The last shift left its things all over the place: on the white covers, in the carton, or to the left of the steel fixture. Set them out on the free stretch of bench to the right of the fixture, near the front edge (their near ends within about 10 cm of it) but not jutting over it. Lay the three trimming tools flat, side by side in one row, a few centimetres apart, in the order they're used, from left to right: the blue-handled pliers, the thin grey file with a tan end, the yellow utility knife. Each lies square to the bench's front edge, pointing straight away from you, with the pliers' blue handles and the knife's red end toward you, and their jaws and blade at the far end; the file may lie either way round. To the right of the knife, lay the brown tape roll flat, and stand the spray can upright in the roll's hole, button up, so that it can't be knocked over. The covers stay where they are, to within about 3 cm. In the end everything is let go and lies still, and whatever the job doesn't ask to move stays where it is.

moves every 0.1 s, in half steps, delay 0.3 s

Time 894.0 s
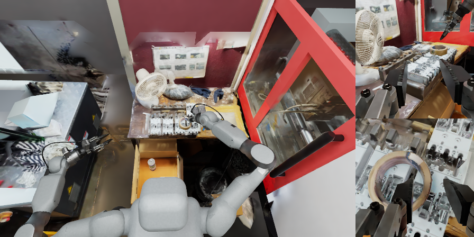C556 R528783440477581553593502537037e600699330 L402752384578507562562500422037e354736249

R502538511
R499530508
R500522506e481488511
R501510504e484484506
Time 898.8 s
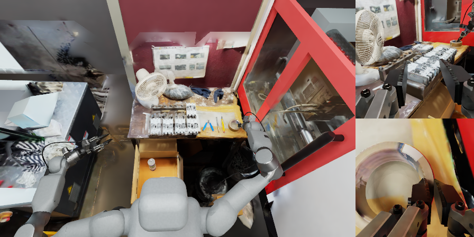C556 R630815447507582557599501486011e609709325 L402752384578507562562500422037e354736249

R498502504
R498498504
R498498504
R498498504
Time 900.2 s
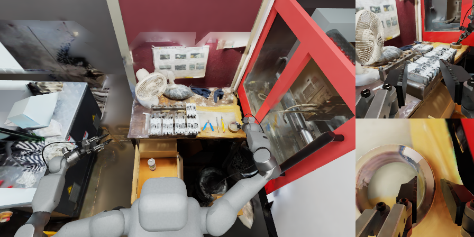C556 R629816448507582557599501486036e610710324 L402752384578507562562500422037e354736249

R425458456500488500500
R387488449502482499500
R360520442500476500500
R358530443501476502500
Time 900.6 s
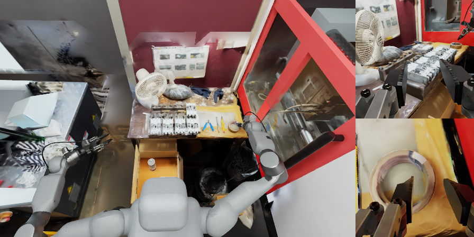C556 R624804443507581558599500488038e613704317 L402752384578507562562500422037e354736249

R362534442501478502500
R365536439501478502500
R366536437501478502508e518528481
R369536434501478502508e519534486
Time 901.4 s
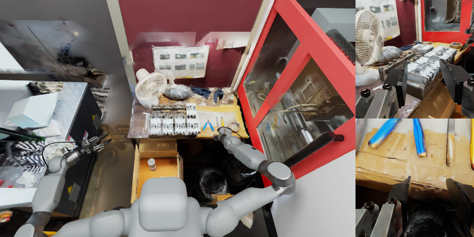C556 R573814423489578562598499518047e619706309 L402752384578507562562500422037e354736249

R369532426503478500512e497532521
R368530424503478503508
R368528424503476503512
R372528423503476503509
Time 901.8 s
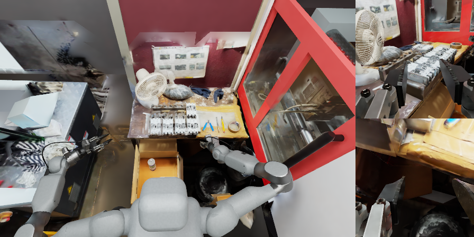C556 R548820410480575563595499532060e617709313 L402752384578507562562500422037e354736249

R374526422503476503512e475532548
R375528420501476504508e472540550
R374526422502478506512
R377526422504478505509
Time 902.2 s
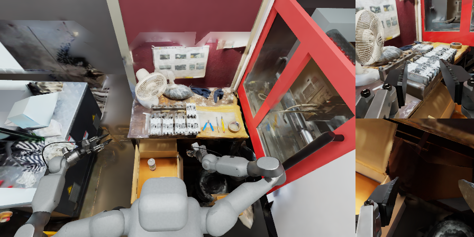C556 R523824397469573561589499546073e612713322 L402752384578507562562500422037e354736249

R377528419504476505506
R378530420504476505500e446564557
R382532425504478505500e442576553
R383536427502480506500
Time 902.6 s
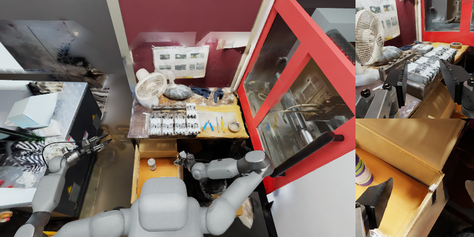C556 R499829383457569558580500559084e603721334 L402752384578507562562500422037e354736249

R397536446502484506500
R415536463503486503500
R444532488503492503500e460550518
R463528500e477542507
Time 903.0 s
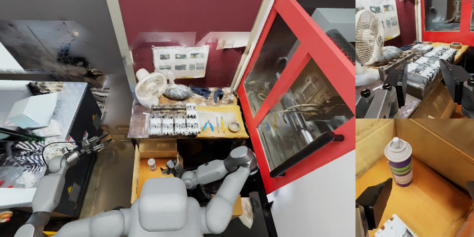C556 R475835370446565553571501570084e591733344 L402752384578507562562500422037e354736249

R487520506
R494506500
hold
hold
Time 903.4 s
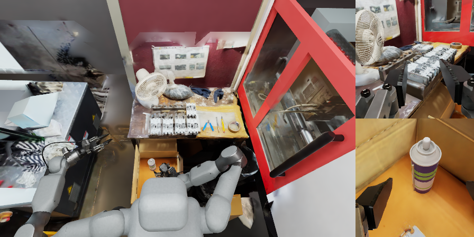C556 R467840369443564552569502573084e583741348 L402752384578507562562500422037e354736249

hold
R494516508
R485530516
R472554529
R463568540
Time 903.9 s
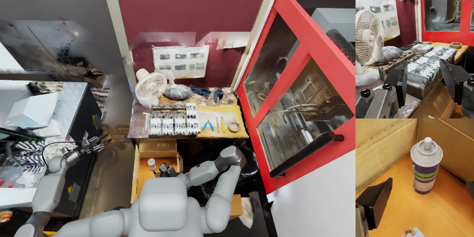C556 R466841369444564552569501573084e581743349 L402752384578507562562500422037e354736249

R458570549
R453560556502500499500
R461542547e466542500
R473532536e479538494
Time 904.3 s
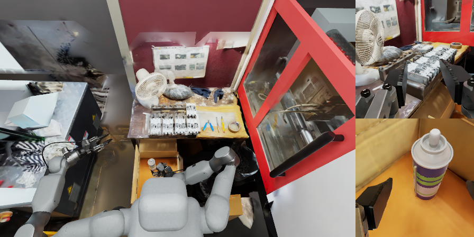C556 R459852375443564551568501573084e574749350 L402752384578507562562500422037e354736249

R484522522
R488514516
R494506508500500500460
R500504503500500500460
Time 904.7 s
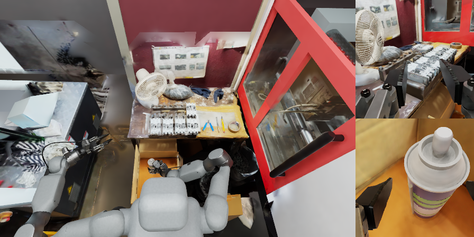C556 R452859382443564552568501573084e568756351 L402752384578507562562500422037e354736249

R500502500499500498460
R500502500499500498460
R502502499500500500460
R502502499500500500460
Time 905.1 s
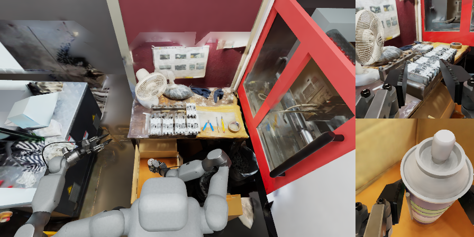C556 R452860383443564552568501573053e567757351 L402752384578507562562500422037e354736249

R502502499500500500460
R503488500
R501476502
R498454501
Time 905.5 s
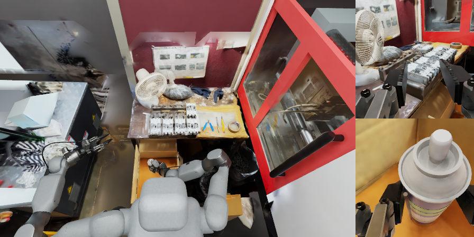C556 R451860383443564552568501573053e567756351 L402752384578507562562500422037e354736249

R497436503e527480498
R494428502e529480496
R494430502
R493452501
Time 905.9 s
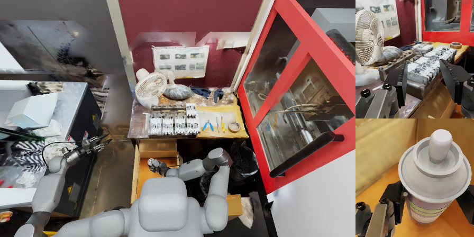C556 R452854383444565551568500573053e569753351 L402752384578507562562500422037e354736249

R494476502
R498492501
R498494501
R498494501
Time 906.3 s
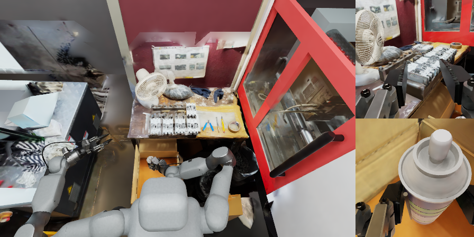C556 R452846383444565551568501573053e573750351 L402752384578507562562500422037e354736249

R498494501
R497494503
R498496504
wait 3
R505482503
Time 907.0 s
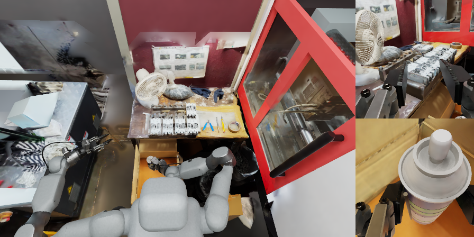C556 R452845383444564552568501573053e573749351 L402752384578507562562500422037e354736249

R512466505500504500490
R536452508499508498490
R552446508497510500490
R582440519497516500490
R599436520497520497490
R612438522497524497490e595476444
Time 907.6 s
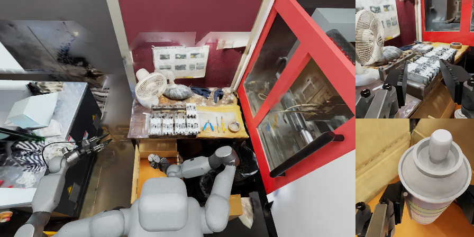C556 R459837385447565554572501570053e580745348 L402752384578507562562500422037e354736249

R609440519497522500490e594484434
R614446518497524500490
R616446518499526498490
R615446519499526498490
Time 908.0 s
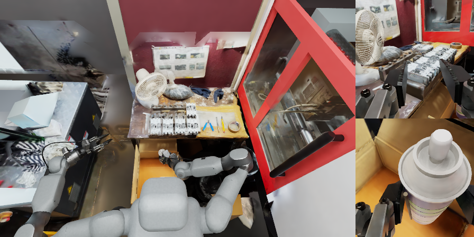C556 R481825391457567561582501557053e596738340 L402752384578507562562500422037e354736249

R616448521499524498490e571484420
R617446523499524498490e564490415
R619448524499528498490
R616450527502526499490
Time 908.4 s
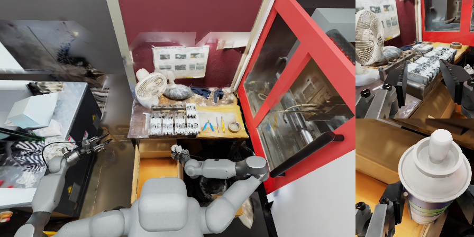C556 R505815395470568567591500541053e611733325 L402752384578507562562500422037e354736249

R617450531502526499490
R621456536502526499490
R619454542502526499490e526502438
R621458548502528499490e521506448
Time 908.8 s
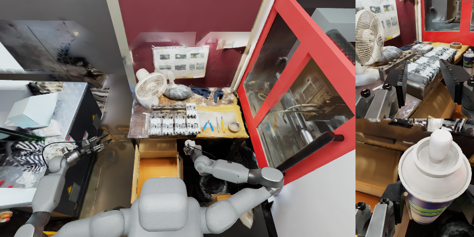C556 R530806401484569571597499522053e621730310 L402752384578507562562500422037e354736249

R621458554503528500490
R619464555502528499490
R623462560503528497490
R619462564504526499490
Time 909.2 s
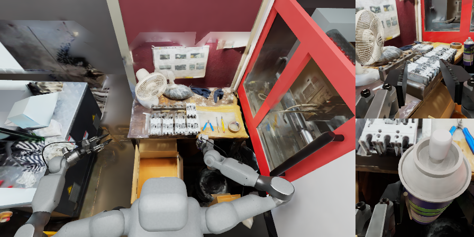C556 R553797409498568573600499504053e626729299 L402752384578507562562500422037e354736249

R621466567503526500490
R618466569503526500490
R618464572503526500490
R614466573503526500490e491508526
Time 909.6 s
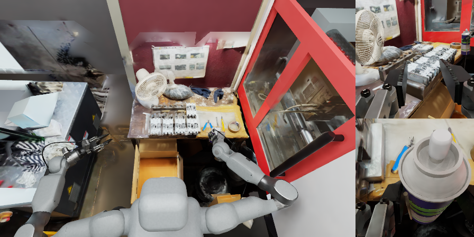C556 R576790421511567573599498486053e626728297 L402752384578507562562500422037e354736249

R615466575503526500490e489512533
R613476572503526503490
R611484570503526503490
R595500561503522500490
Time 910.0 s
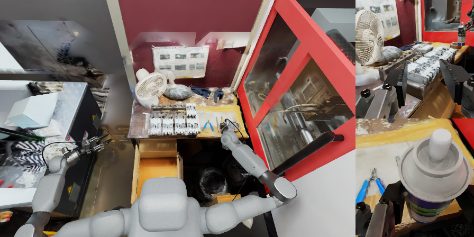C556 R598783435524565572595499469053e625729301 L402752384578507562562500422037e354736249

R577510552503518500490
R549526532500510500490
R529536515
R510528505
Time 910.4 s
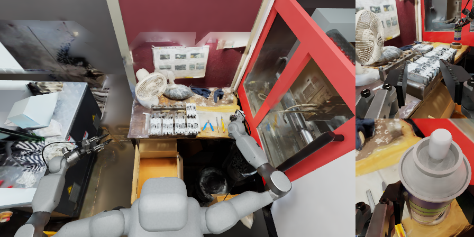C556 R616781448534564569589501455053e622729308 L402752384578507562562500422037e354736249

R501516502
R498504501
R498504501
R498504501
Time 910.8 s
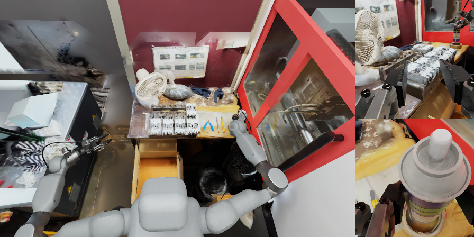C556 R620785450535564568589501453053e621730311 L402752384578507562562500422037e354736249

R498504501
R499504498
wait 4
R500508500
R500516500
R500526500
R500532500
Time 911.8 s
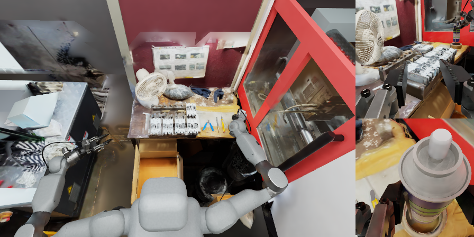C556 R620786450535564568589500454053e621731311 L402752384578507562562500422037e354736249

R500542500
R500546500
R500542500
R500534500
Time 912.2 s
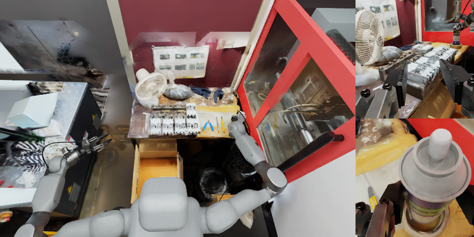C556 R620792450535564568589501454053e621732311 L402752384578507562562500422037e354736249

R501522502
R503516500
R501508502
hold
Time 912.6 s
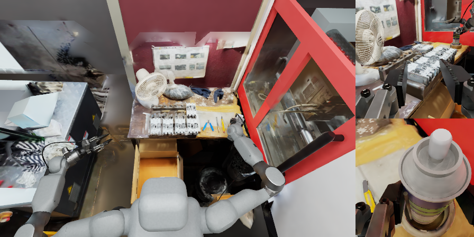C556 R620799450535564568589500454053e620733312 L402752384578507562562500422037e354736249

hold
hold
hold
R500500500500502500528
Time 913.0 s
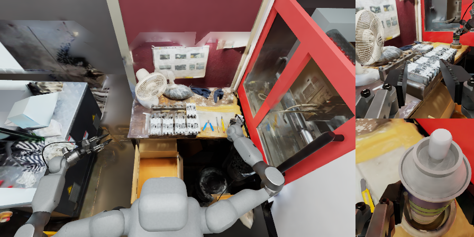C556 R620800450535564568589500454053e620734312 L402752384578507562562500422037e354736249

R500500500500502500528
R500500500500500500525
R502500499500500500509
hold
hold
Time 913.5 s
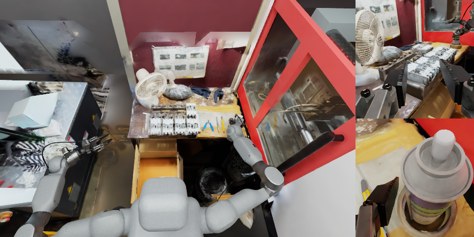C556 R620800450536564568588500453078e620734313 L402752384578507562562500422037e354736249

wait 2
R499482496
R496464493
R491432489
R485410486
